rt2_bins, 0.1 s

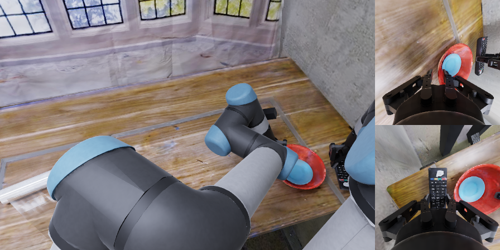R 388 -560 76, -1 0 -100, 43 90 -1, 44. L 480 -370 51, -30 -41 -86, -49 -71 51, 28. Camera 110 30 793, 61 -18 -77, -29 -96 0

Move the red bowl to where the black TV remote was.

0 128 128 128 128 128 128 244 130 131 133 128 128 128 170
